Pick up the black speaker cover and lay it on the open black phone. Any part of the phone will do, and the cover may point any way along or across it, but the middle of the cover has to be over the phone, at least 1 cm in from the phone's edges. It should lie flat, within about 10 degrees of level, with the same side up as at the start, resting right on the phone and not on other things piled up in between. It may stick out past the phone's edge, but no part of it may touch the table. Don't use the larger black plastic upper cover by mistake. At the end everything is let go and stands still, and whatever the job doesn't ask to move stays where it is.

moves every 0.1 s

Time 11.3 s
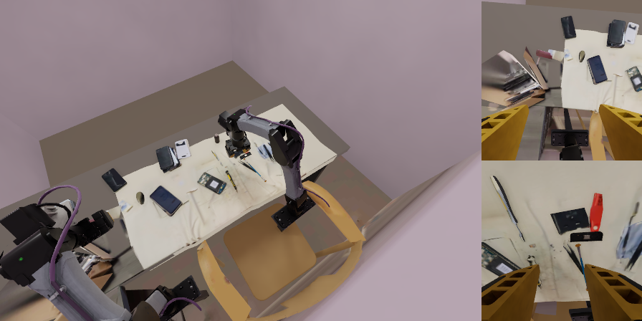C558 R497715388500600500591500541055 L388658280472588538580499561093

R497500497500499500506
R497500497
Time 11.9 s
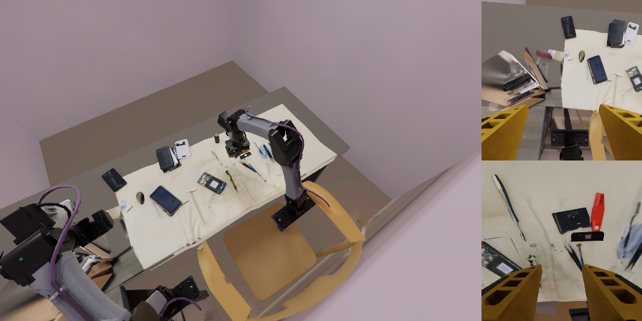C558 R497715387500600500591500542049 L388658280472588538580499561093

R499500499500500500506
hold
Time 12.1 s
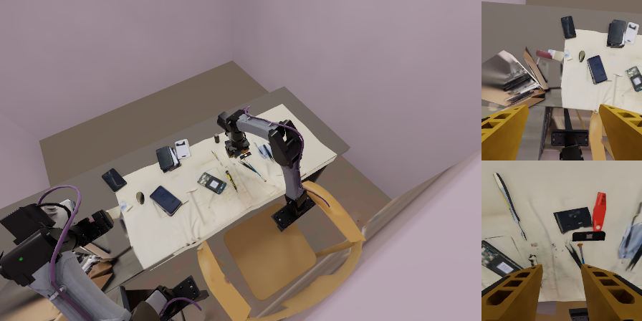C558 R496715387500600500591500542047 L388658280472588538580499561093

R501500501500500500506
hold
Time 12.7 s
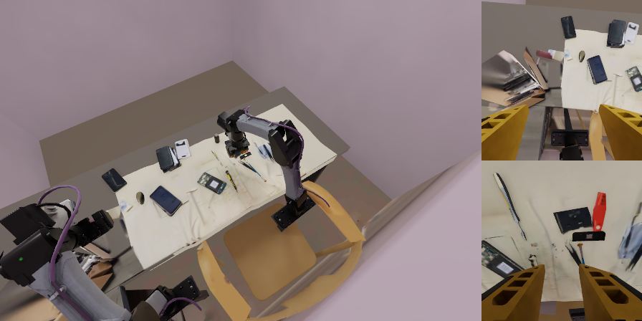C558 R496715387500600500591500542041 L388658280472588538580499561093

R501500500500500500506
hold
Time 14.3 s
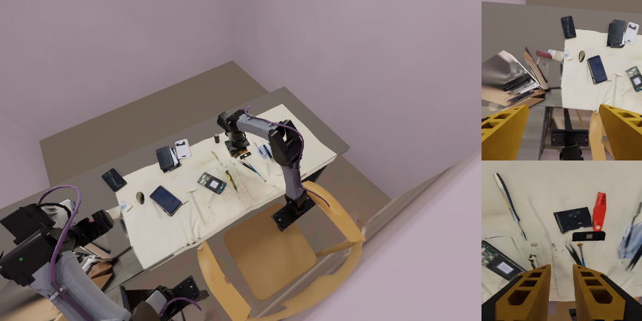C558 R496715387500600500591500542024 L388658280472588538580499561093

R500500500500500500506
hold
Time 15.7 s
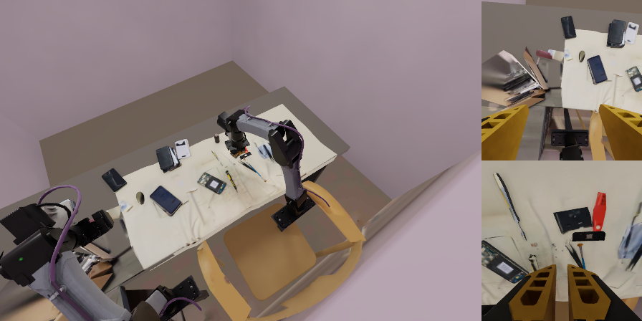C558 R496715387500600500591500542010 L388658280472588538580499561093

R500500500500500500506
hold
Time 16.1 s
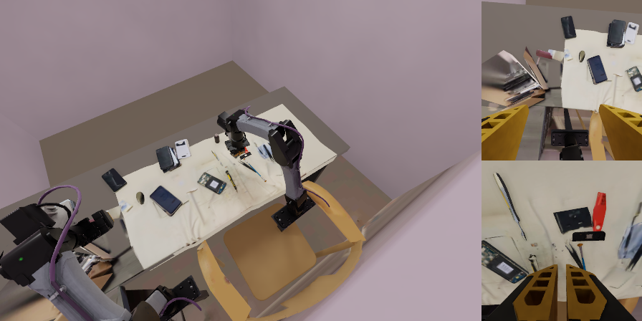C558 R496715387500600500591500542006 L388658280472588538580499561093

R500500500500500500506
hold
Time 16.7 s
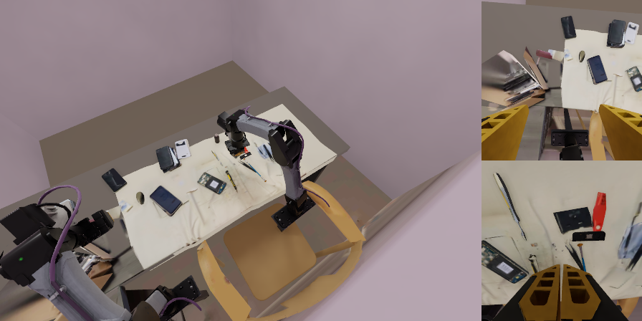C558 R496715387500600500591500542000 L388658280472588538580499561093

hold
hold
R506505506500497499540
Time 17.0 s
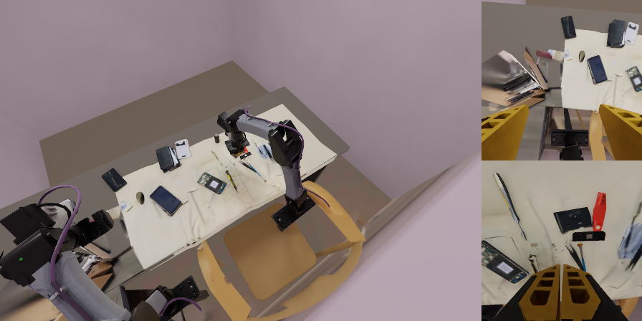C558 R496715387500600500591500542009 L388658280472588538580499561093

R512509511500494499540
R516514516500493499540
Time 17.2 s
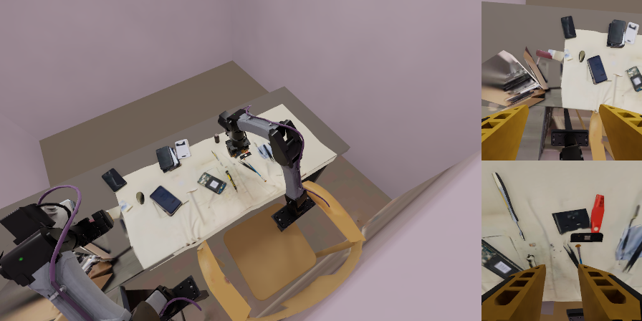C558 R498715388500600500589500545043 L388658280472588538580499561093

R517517517500494499540
R514518515500494499535
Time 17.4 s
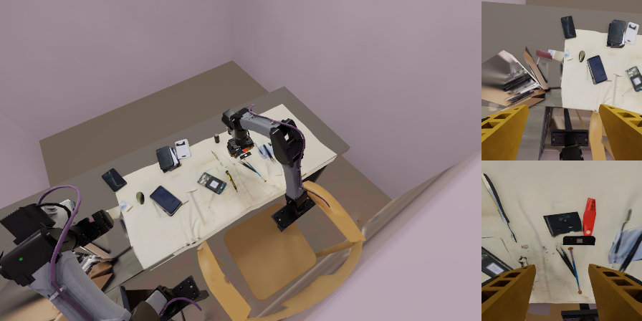C558 R501716391500600500589500546073 L388658280472588538580499561093

R510518512500494499516
R508518509500495498500
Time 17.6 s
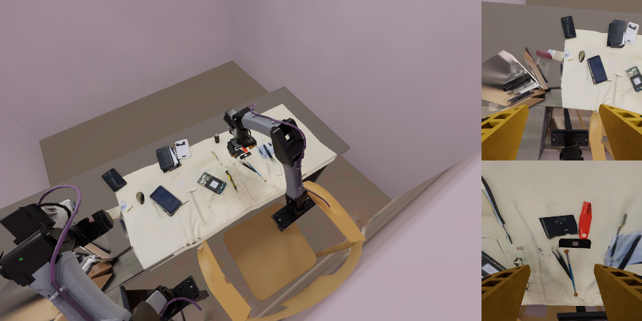C558 R502717393499600501587501548082 L388658280472588538580499561093

R507518508499496498500
R507518507499498498500
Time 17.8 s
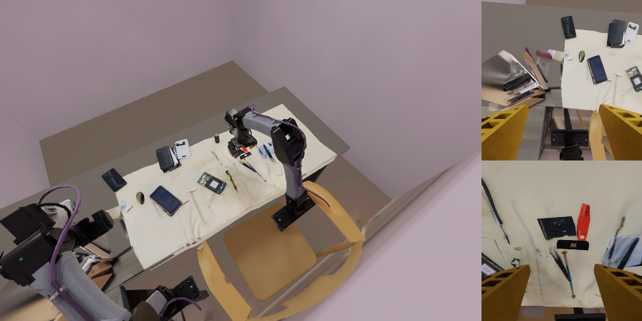C558 R503717393499600501587501550082 L388658280472588538580499561093

R508519508
R509521507499499497500
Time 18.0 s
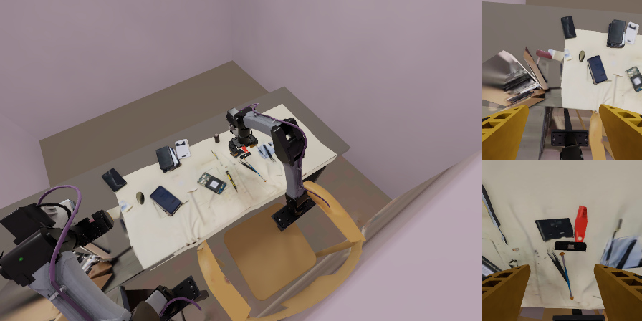C558 R504718395498600501586501550082 L388658280472588538580499561093

R509521507498499497500
R507520505498499497500
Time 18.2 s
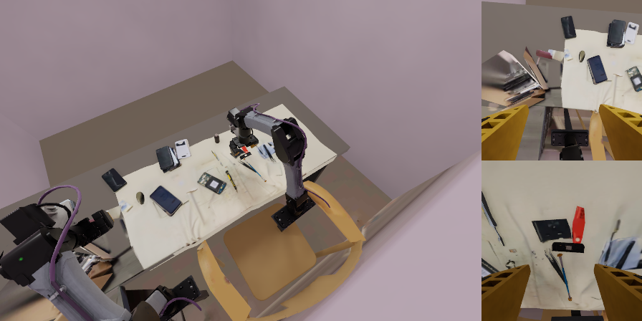C558 R505719395498600501586501550082 L388658280472588538580499561093

R505519503498499497500
R503517502498500497500
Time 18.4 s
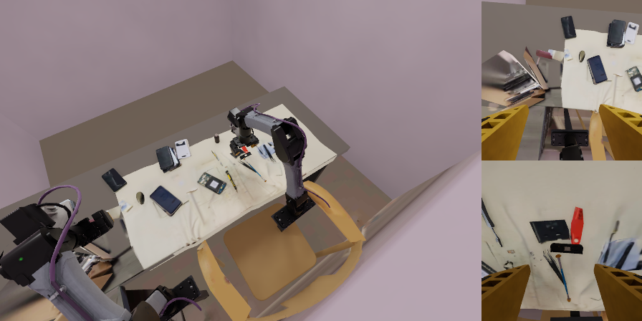C558 R505719396498600501586501551082 L388658280472588538580499561093

R503516501498500497500
R503516501498500497500
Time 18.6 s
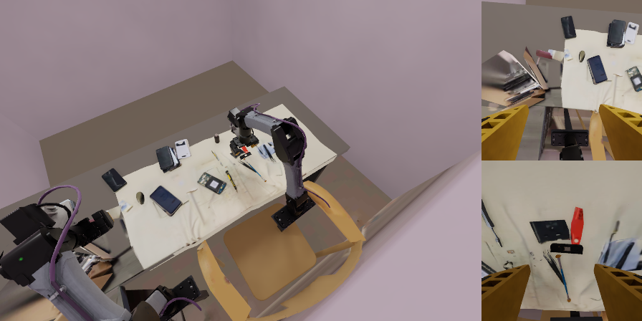C558 R505719396499600501586501551082 L388658280472588538580499561093

R503516501498500497500
R503514501
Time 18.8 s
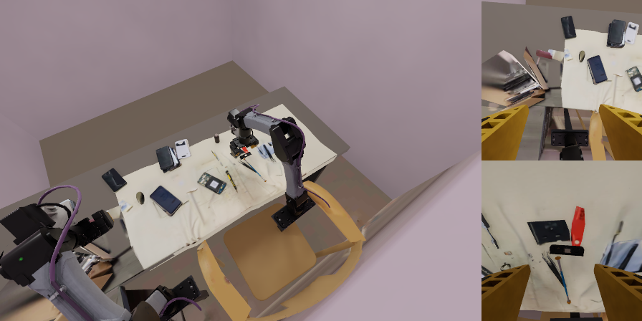C558 R505722396500600500586500551082 L388658280472588538580499561093

R503509501
R502503501
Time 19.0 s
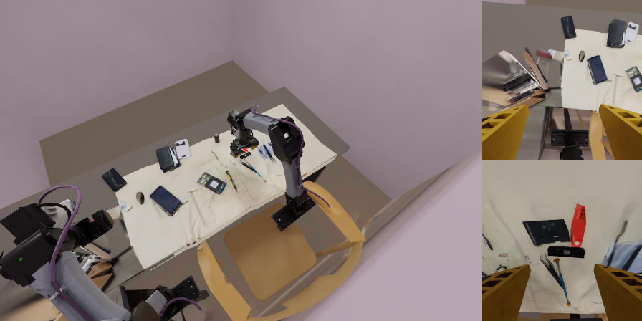C558 R505723396501600499586500551082 L388658280472588538580499561093

hold
hold
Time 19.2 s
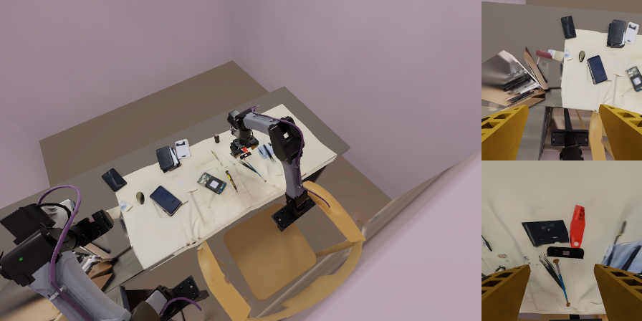C558 R505723396501600500586499551082 L388658280472588538580499561093

hold
hold
R502503500
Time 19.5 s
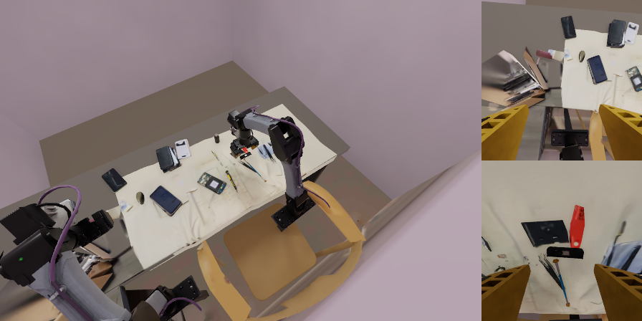C558 R506723396501600500586499551082 L388658280472588538580499561093

R503508500500501501500
R504514501
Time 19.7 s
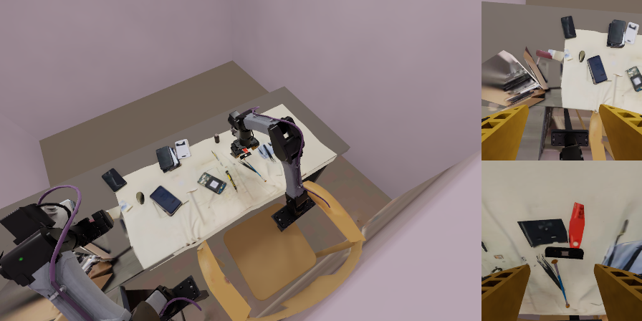C558 R507725396502600499586499550082 L388658280472588538580499561093

R503515502
R500514503502501501500
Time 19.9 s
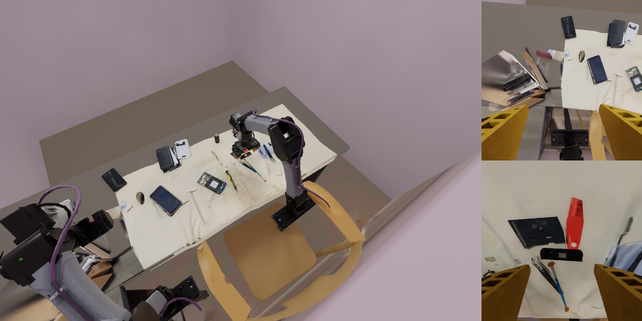C558 R508727396501600499587499550082 L388658280472588538580499561093

R498510503
R497510503
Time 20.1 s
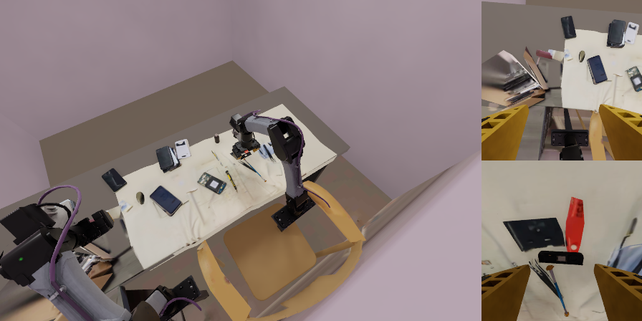C558 R508729396501600500587499550082 L388658280472588538580499561093

R498510503
R498511502
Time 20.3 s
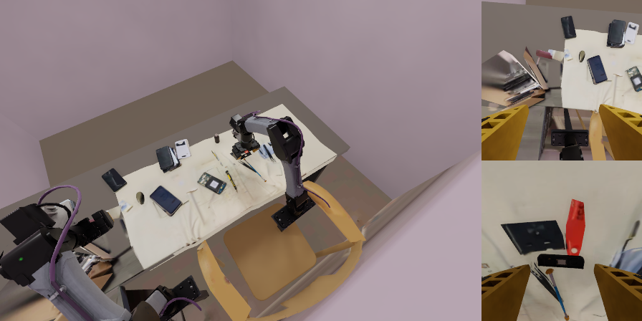C558 R508730396501600500587499550082 L388658280472588538580499561093

R499508501
R499508501
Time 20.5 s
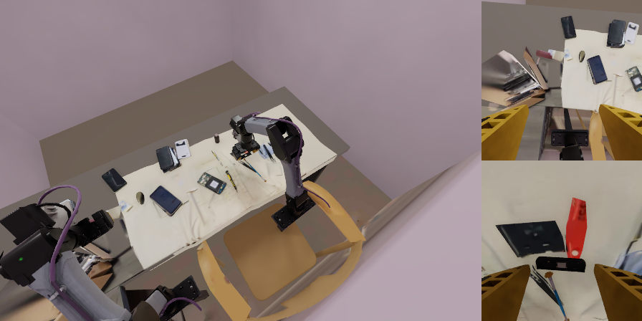C558 R508731396501600500587499550082 L388658280472588538580499561093

R499508501
R499508500
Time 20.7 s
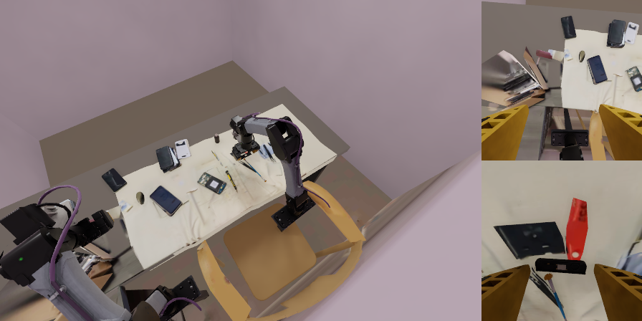C558 R508732396501600501587499550082 L388658280472588538580499561093

R499506500
R499505500
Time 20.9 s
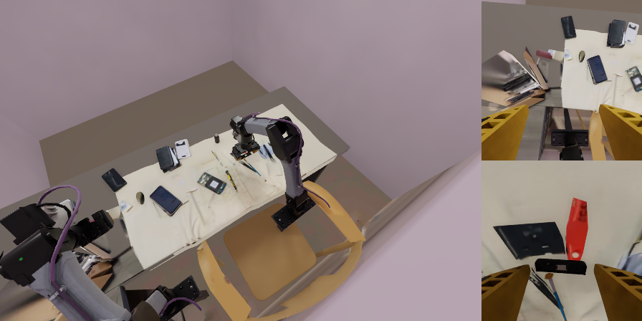C558 R508732396501600501587499550082 L388658280472588538580499561093

R499505500
R500505500
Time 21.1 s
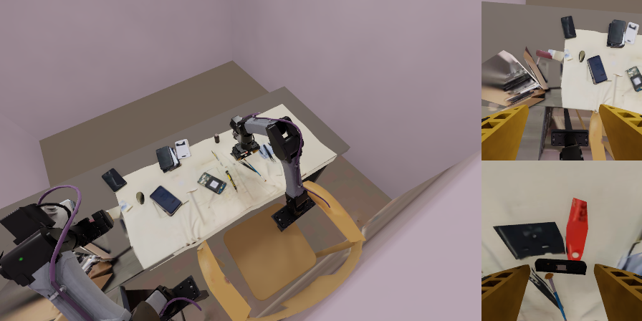C558 R508732396501600501587499550082 L388658280472588538580499561093

R500505499
R500505499
R500505499
R500505499
R500504499
R500504499
R500504499
R500504499
R500504499
R499487500
R497470500
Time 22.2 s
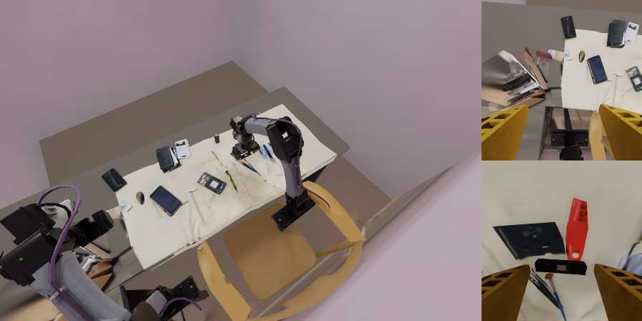C558 R507732396501600500587499550082 L388658280472588538580499561093

R497471501499478500460
R497472501500456500460
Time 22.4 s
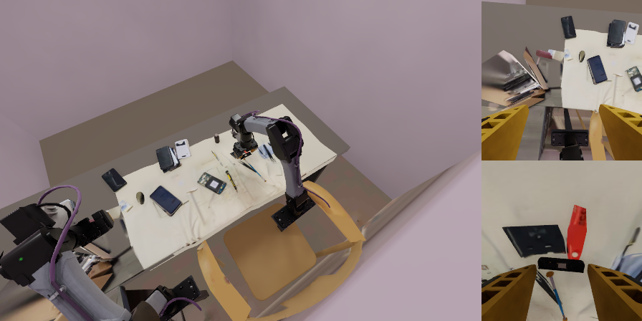C558 R507730397501600501582499557054 L388658280472588538580499561093

R500479499499437500466
R500481497499427500487
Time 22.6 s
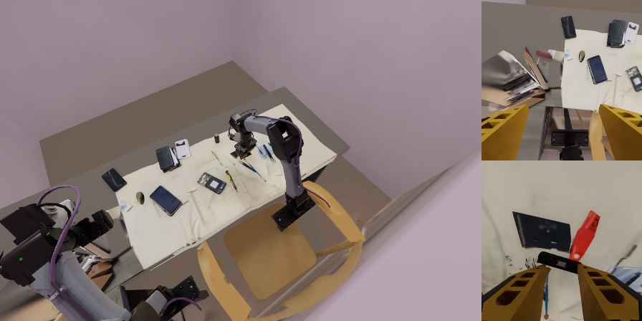C558 R507730397501600500562499578034 L388658280472588538580499561093

R499481499500422500493
R498481500500419501500
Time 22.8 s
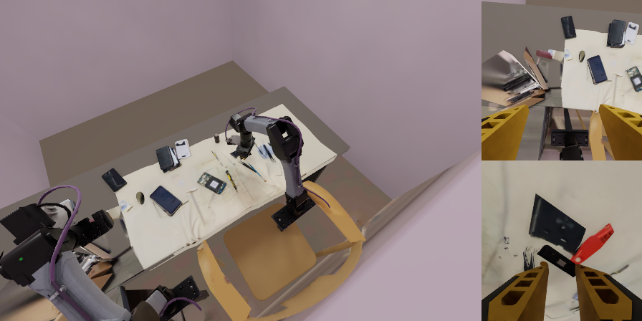C558 R508730397501600500530500595031 L388658280472588538580499561093

R498481500500418501500
R498481500500417501500
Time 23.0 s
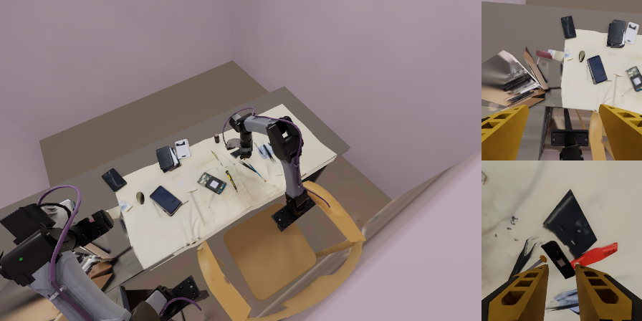C558 R508730397501600499492501600031 L388658280472588538580499561093

R498481500500440501500
R498482500500462501500
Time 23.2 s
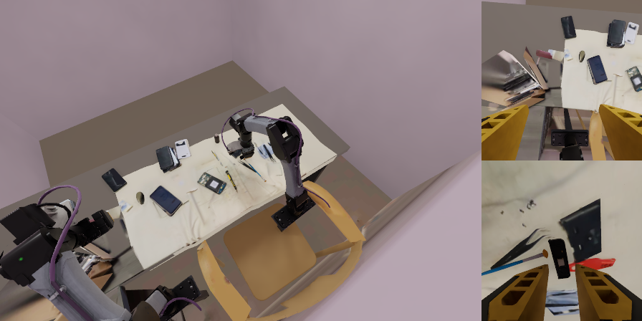C558 R508730397501600499463501593031 L388658280472588538580499561093

R498481500500480501500
R498481499500489502500
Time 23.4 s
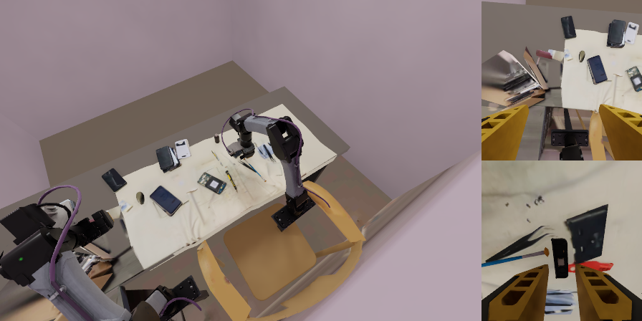C558 R508730398501600499455501589031 L388658280472588538580499561093

R498481499500494502500
R498482499500496502500
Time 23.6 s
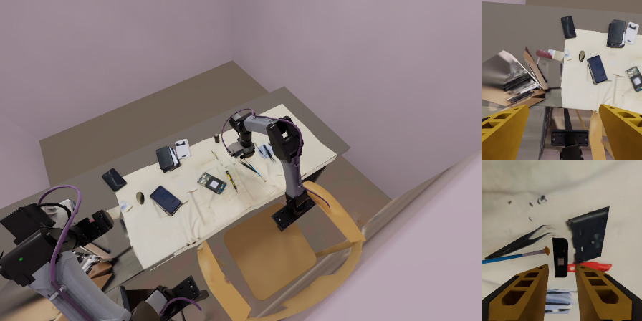C558 R508729398501600499452501588031 L388658280472588538580499561093

R497483499
R498486499
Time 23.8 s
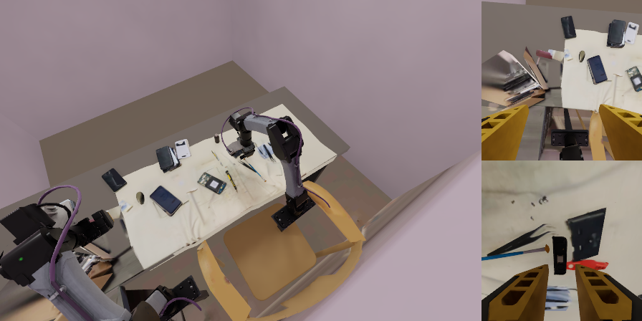C558 R508728398501600499451502587031 L388658280472588538580499561093

R499488498
R499490499
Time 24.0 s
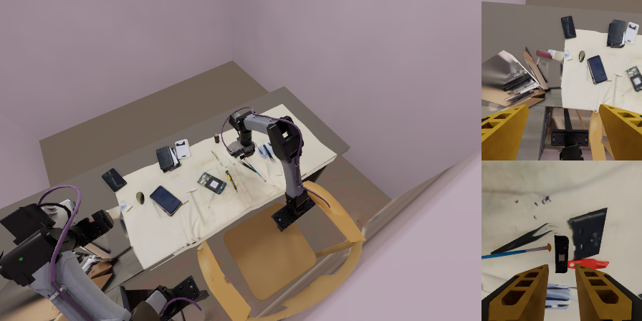C558 R508727397502600498451502587031 L388658280472588538580499561093

R498492500
R498495501
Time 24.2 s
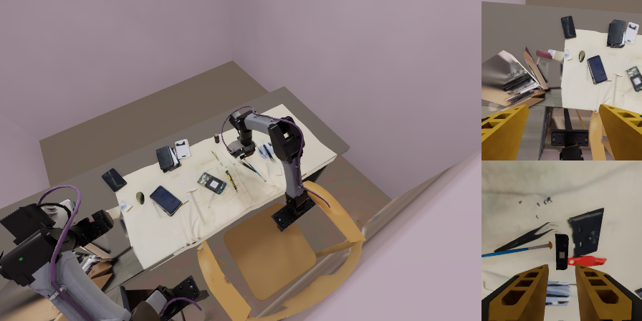C558 R508725397501600499451501587031 L388658280472588538580499561093

R498498500
hold
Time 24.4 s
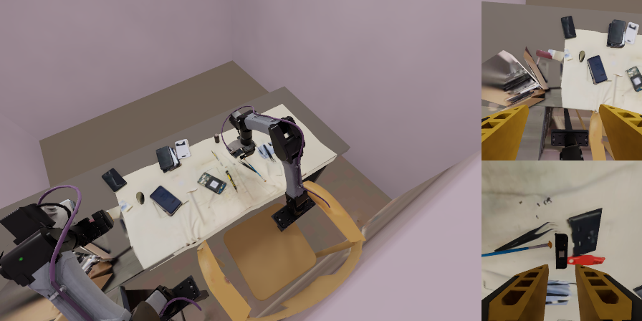C558 R508725397501600500451501587031 L388658280472588538580499561093

R498501500
hold
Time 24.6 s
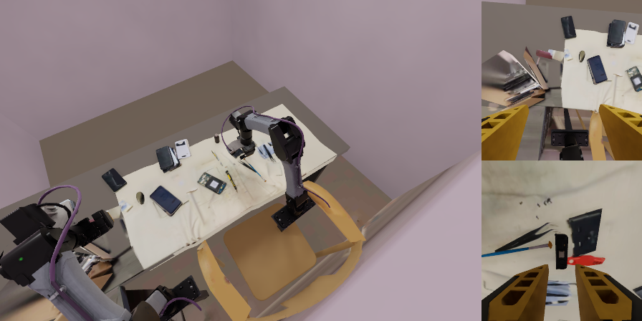C558 R508725397500600499451501587031 L388658280472588538580499561093

hold
hold
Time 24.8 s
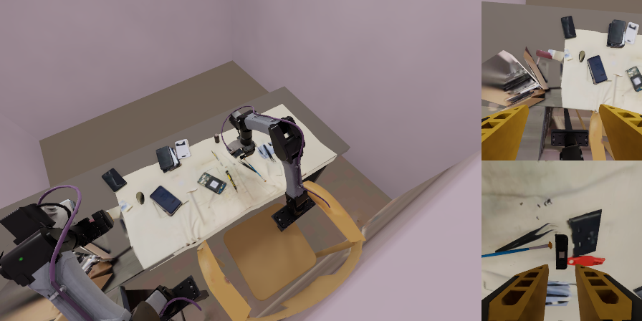C558 R508725397500600499451501587031 L388658280472588538580499561093

hold
R499507500501501500500
R499511500
R500512500
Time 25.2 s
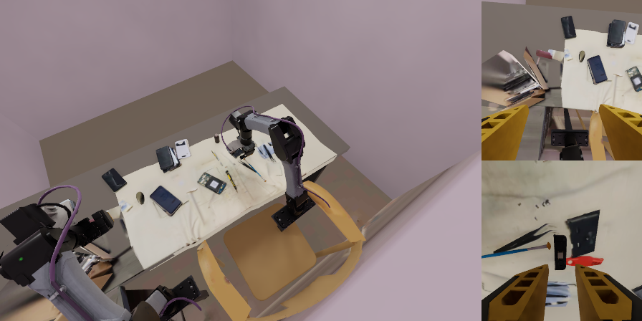C558 R507725398499600500451500587031 L388658280472588538580499561093

R501516499
R501517498
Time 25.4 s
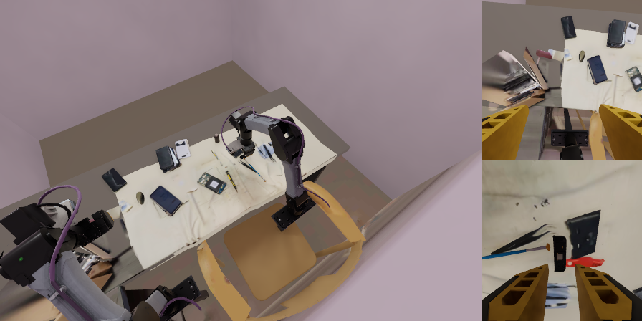C558 R507726398499600500451499587031 L388658280472588538580499561093

R501518498
R501519498
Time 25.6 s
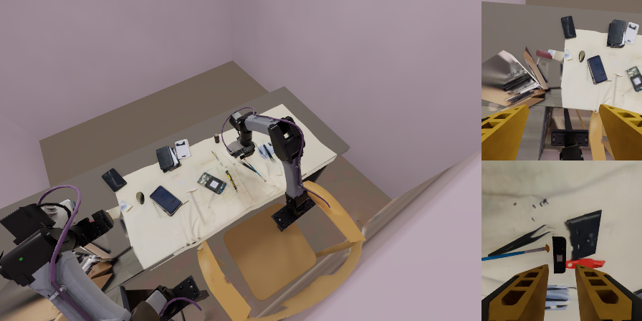C558 R507727398499600501451499587031 L388658280472588538580499561093

R501520498
R502521498
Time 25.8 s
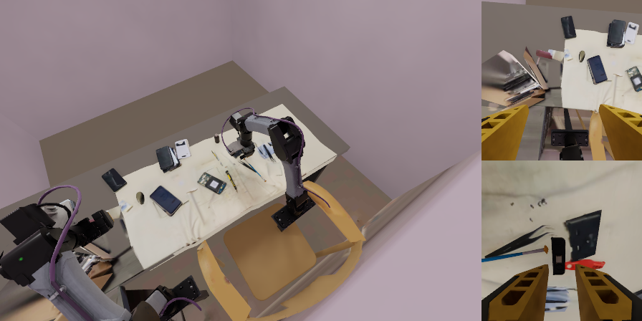C558 R507728398498600502451498587031 L388658280472588538580499561093

R502520497498502498500
R503518496498502498500
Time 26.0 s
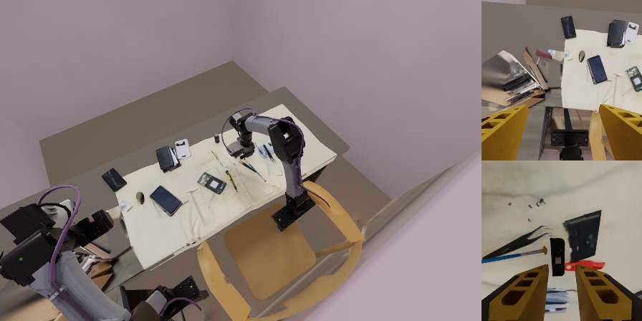C558 R507728398498600502451497587031 L388658280472588538580499561093

R503517496498502497500
R503517496497501497500
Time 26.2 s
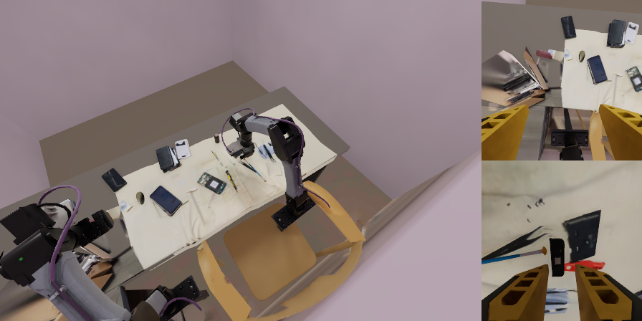C558 R507728398498600502451497587031 L388658280472588538580499561093

R503517496497501497500
R503517496497501497500
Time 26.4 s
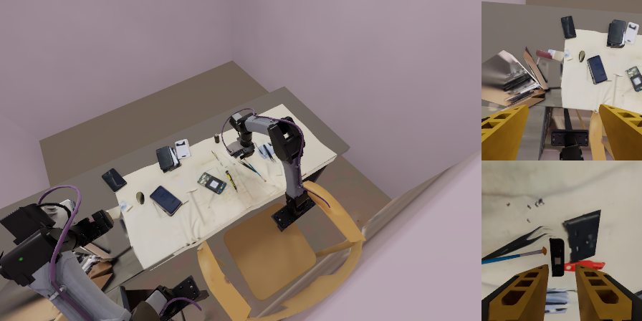C558 R507729398498600502452497588031 L388658280472588538580499561093

R503516496497501497500
R503514496498501498500
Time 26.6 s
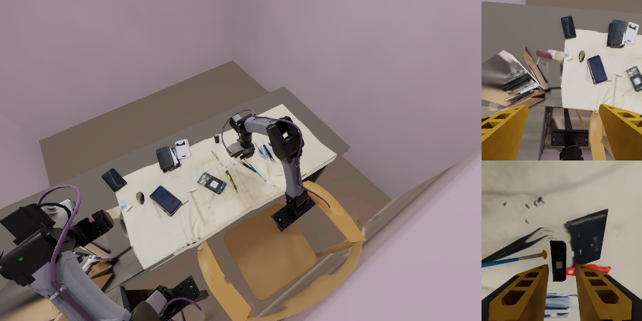C558 R507731398499600500452499588031 L388658280472588538580499561093

R502508498
R500502500
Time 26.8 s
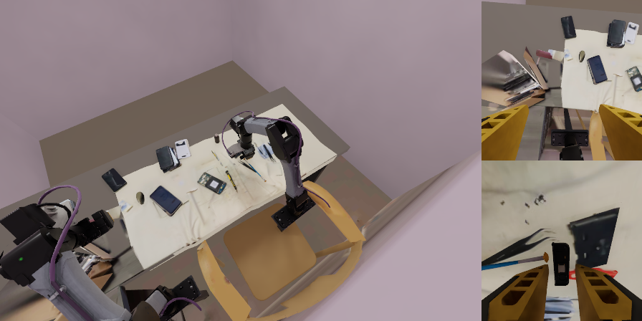C558 R508732397500600500453500588031 L388658280472588538580499561093

hold
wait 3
R500500500500499499495
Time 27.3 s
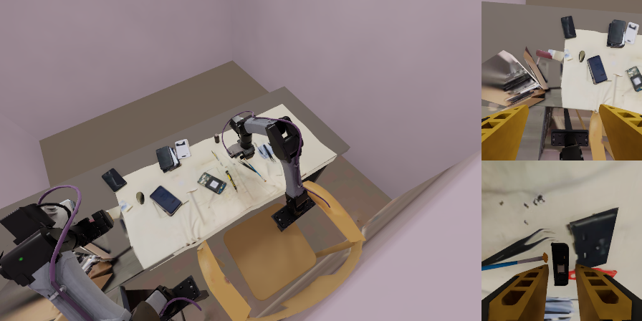C558 R507732397499600500453500588030 L388658280472588538580499561093

R500500500500499499495
R501500499500499499492
